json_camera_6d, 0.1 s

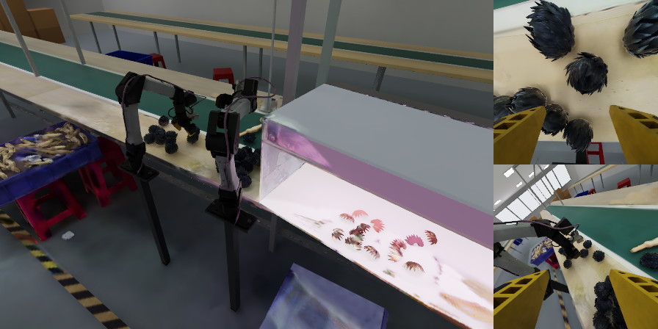R -91 -271 1215, -59 -18 78, 78 12 62, 81. L -346 -185 1494, 2 71 71, 80 42 -44, 85. Camera 825, 0 -80 -60
{"right": {"position": [-0.091, -0.271, 1.215], "rotation": [0.208, -0.975, -0.072, 0.779, 0.120, 0.616], "gripper": 0.081}, "left": {"position": [-0.346, -0.185, 1.494], "rotation": [0.604, -0.571, 0.556, 0.797, 0.415, -0.439], "gripper": 0.085}}

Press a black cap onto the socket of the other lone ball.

{"right": {"position": [-0.091, -0.271, 1.215], "rotation": [0.208, -0.976, -0.072, 0.780, 0.120, 0.615], "gripper": 0.083}, "left": {"position": [-0.348, -0.204, 1.468], "rotation": [0.612, -0.570, 0.549, 0.791, 0.417, -0.448], "gripper": 0.085}}
